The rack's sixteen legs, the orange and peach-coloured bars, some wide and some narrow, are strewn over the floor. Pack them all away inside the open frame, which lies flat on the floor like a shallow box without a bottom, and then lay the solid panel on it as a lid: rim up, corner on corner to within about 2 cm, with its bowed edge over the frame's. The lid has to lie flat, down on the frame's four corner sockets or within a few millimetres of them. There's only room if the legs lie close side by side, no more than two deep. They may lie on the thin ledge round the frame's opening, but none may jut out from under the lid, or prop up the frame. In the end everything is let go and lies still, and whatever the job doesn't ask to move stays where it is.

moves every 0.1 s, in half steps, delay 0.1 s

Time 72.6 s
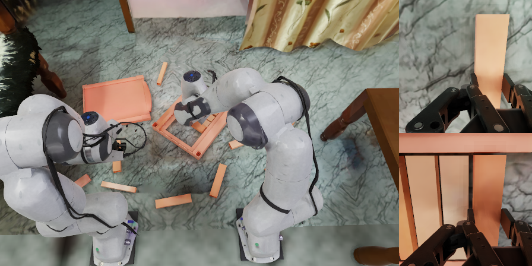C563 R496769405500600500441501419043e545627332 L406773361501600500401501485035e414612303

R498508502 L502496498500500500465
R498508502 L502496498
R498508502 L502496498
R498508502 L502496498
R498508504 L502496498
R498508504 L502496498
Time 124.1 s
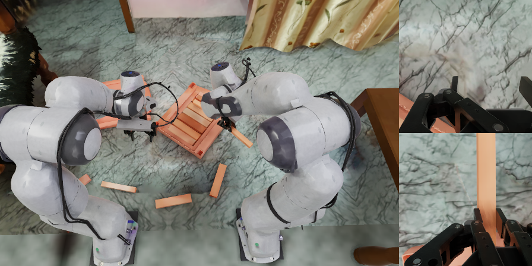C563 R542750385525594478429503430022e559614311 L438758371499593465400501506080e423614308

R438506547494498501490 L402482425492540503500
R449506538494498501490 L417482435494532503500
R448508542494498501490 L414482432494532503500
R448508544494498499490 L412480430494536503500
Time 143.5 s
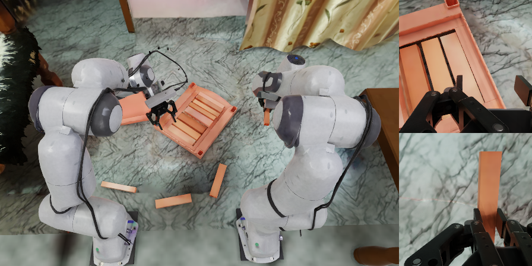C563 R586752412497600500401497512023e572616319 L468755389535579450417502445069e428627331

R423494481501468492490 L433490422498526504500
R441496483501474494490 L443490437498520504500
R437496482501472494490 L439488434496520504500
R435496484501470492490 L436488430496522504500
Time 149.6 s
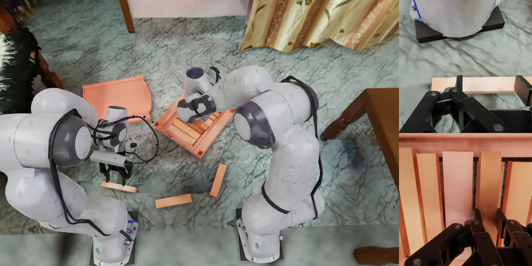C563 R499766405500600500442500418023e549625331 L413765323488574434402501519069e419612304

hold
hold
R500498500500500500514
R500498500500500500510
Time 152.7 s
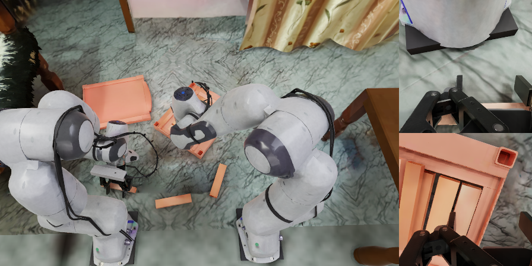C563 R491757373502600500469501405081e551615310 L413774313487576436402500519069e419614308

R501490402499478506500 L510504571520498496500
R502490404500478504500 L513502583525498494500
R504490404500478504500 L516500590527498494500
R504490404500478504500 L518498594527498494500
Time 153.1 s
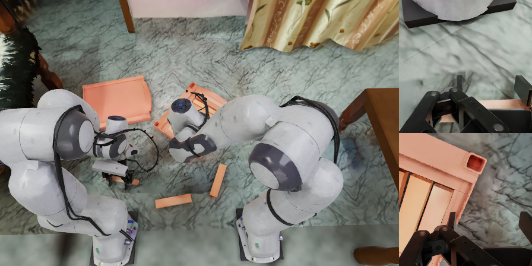C563 R489757361502600500479500402081e551613303 L414775323488582444402499520069e419614308

R504490406502478504500 L520496596527498492500
R506490406502480504500 L522494592527498492500
R508490406502480504500 L523494586525496492500
R512490409501480506500 L522494574523496492500
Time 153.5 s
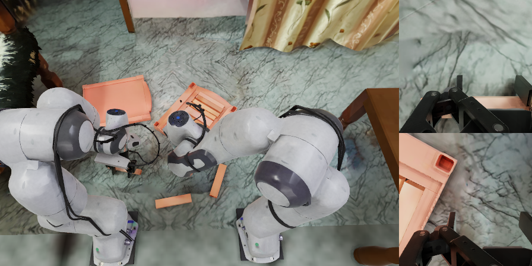C563 R488757348502600499489500401081e552611295 L415776337490589457402498520069e419614308

R514490411501480506500 L521496564519496492500
R516494413502480504500 L518496548515496493500
R516496413504480504500 L517496534508496495500
R516498413504480504500 L514482519505496494500
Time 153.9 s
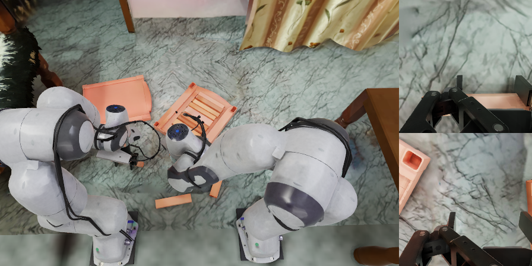C563 R488757335502600499498499400081e554610288 L417776346491593466402498520069e419614308

R518502413504478504500 L511468511503496494500
R519506417502478504500 L510448519503500494500
R521512420502480504500 L508428525503506494500
R521520426501482506500 L508428551505522494510
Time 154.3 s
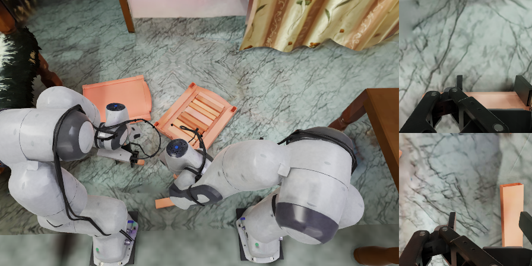C563 R488758322502600499508499400081e556610282 L417774349491594467402498520069e419614307

R520530431503482506500 L506436573509536493510
R518524453504486504500 L505452559507532493510
R519538466502490504500 L501468558506536495500
R514552473500494504500 L499476560505542494500
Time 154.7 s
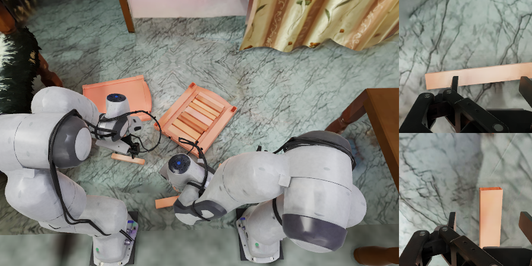C563 R490762313501600500516500401081e556610280 L418768359490596472405499532079e419612304

R510562479 L496482566506550495500
R510570483 L498488570506554495500
R507562489 L496494566507556493500
R503550490494502499500 L497500560507556493500
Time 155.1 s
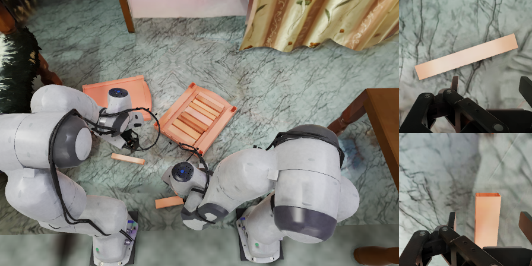C563 R491768311500600503519503402081e552610284 L418765367486597479415499553079e419613304

R501534490494502501500 L494502550507556491500
R497520492 L488502541507556491500
R494510497 L483500531505556490500
R494506499 L476498522505554490500
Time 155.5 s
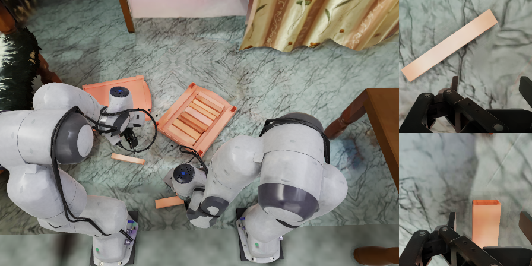C563 R492773310501600501518501402081e548612292 L418766374485598486430500572079e419613306

R494504499 L473496510505554490500
R496504500 L470496499507554491500
R496504500 L469496483505556490500
R496504500 L468494473505556488500
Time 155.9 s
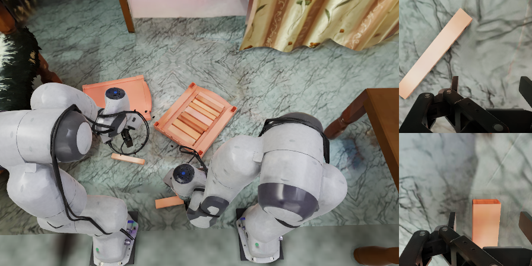C563 R492773310500600501518501402081e547612292 L416767377487599493455500589079e418613307

R496504500 L467488459505554488500
R496504500 L470482451505554488500
R496504500 L473478439505552486500
R498506498 L478476430505550486500
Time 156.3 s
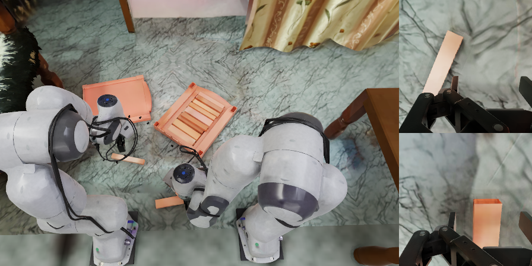C563 R492773310500600501518501402081e547612292 L413769373491600496482502598079e417613305

R498506496 L482476426505546486500
R498504496 L487478425505542486500
R498502496 L491478443505528490500
L496484449505524492500
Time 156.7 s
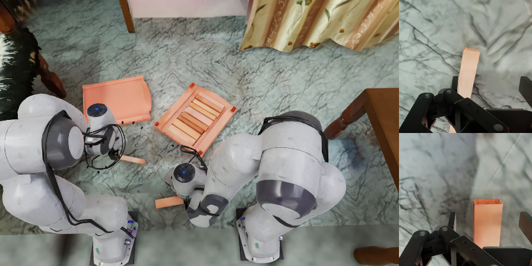C563 R492773310500600500517500401081e547612293 L410769364496600498505502600079e416611300

L502488456505520492500
L503490462505518492500
L503496470505512492500
L504498480505508494500
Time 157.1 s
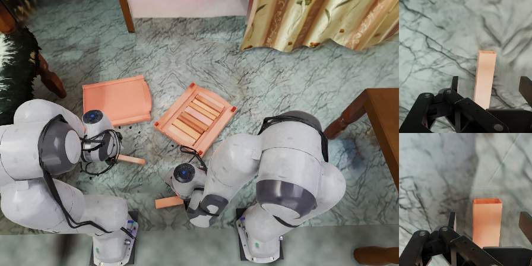C563 R491773310500600500517500401081e547612293 L410770359497600498515502599079e415611297

L505502486505506494500
L503506490504504496500
L503506490
L499512492
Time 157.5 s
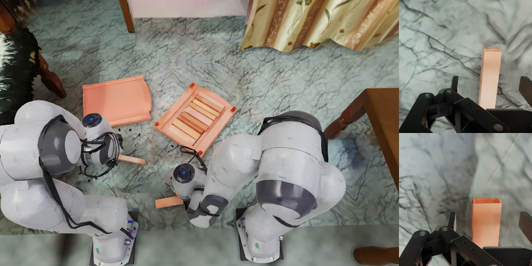C563 R491773310500600500517500402081e547612293 L410771357498600500518501598079e415611297

L499516494
L497512494
L496510496
L496504496
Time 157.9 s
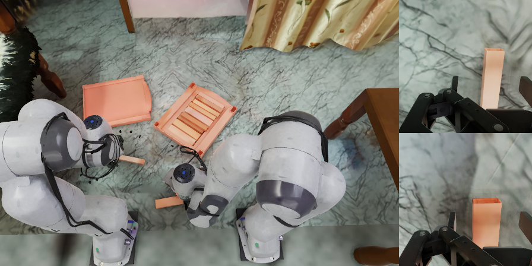C563 R491773310500600500518500402081e547612293 L411773357499600500518500598079e415611299

L496500498
L496498500
L496498500
L496498500
L496498500
L496498500
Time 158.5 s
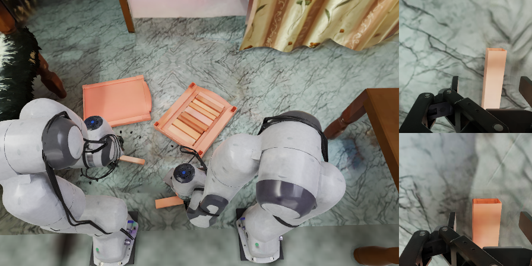C563 R491773310500600500518500402081e547612293 L411773356499600500518500598079e415611300

L496498500
hold
hold
hold
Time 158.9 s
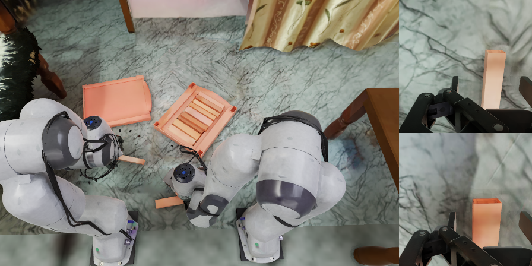C563 R491773310500600500518500402081e547612293 L410773357499600500518500598079e415611300

hold
hold
R500500500500500500460
R500500500500500500460
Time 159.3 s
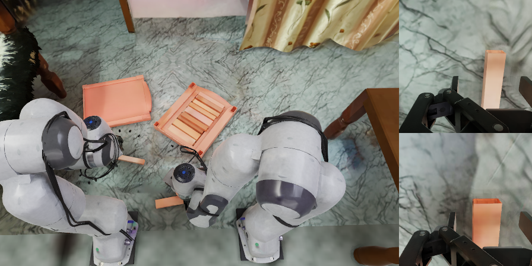C563 R491773310500600500518500402081e547612293 L410773357499600500518500598079e415611300

R500500500500500500460
R500500500500500500460
R500500500500498500460
R500500500500498500460
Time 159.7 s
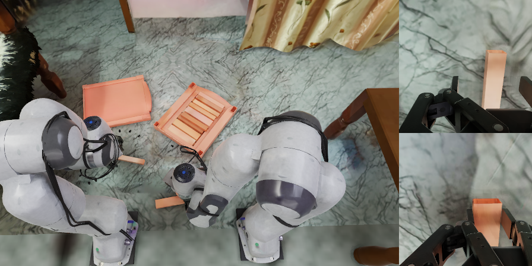C563 R491773310500600500518500402038e547612293 L410773356499600500518500598079e415611300

R500500500500500498465
R500500500500500498465
R500500500500500498465
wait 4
R502486500
R502472500
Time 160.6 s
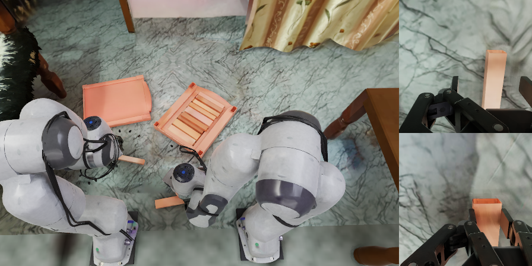C563 R491773310500600500518500402035e547612293 L410773356499600500518500598079e415611300

R501442506500502500490
R503412514
R500388548510508501490
R497376578514514501490
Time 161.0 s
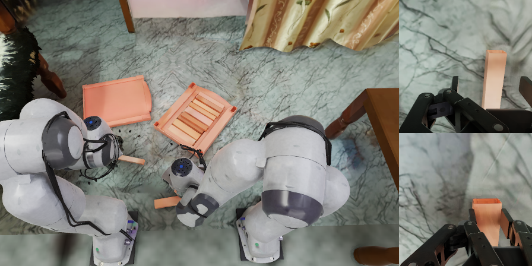C563 R490769309501600495516494401035e550611288 L410773356499600500518500598079e415611300

R501394600512520503490
R505418607510524503490
R507444601506524503490
R511466599504524500490
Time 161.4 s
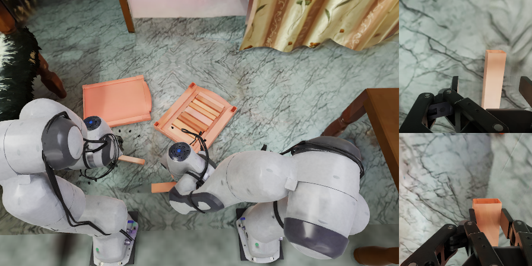C563 R489756322500600499506499400035e558610277 L410773356499600500518500598079e415611300

R513476602502522500490
R514482598502522498490
R514490598502524498490
R511496599500526498490
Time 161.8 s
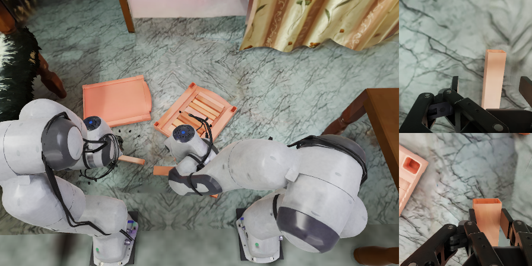C563 R490752336499600500495500400035e558610279 L410773356499600501518500598079e415611300

R510500593500526498490
R512502595498528498490
R514502598498528498490
R516502594500528498490
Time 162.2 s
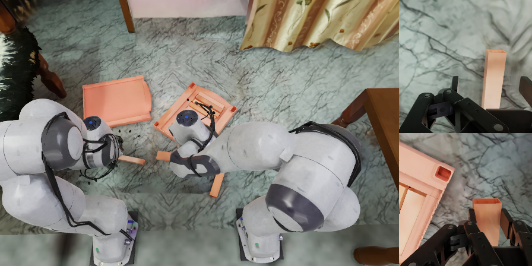C563 R493752349499600500483500401035e556610287 L410773356499600501518500598079e415611300

R520500596500528498490
R522500596500530496490
R522500592500528496490
R526502593500530496490
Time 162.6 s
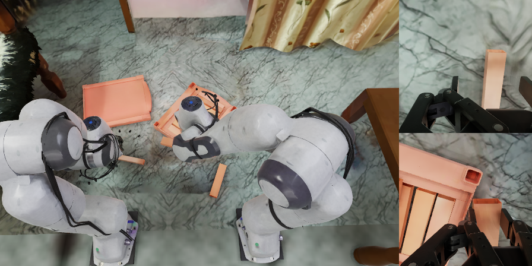C563 R495752361499600500472500404035e555610294 L410773356499600501518500598079e415611300

R528504595500532498490
R530506591500530498490
R534512591500532496490
R535518587500532496490
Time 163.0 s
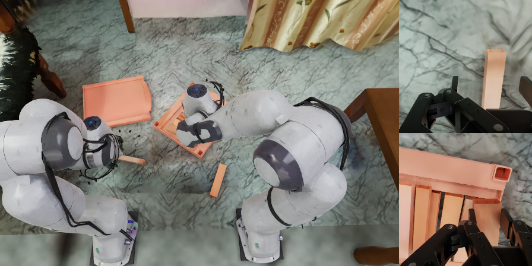C563 R500752376499600500456499410035e555612304 L410773356499600501518500598079e415611300

R528518575500528496490
R521530556500520496490
R514536541502514496490
R510538529502510498490
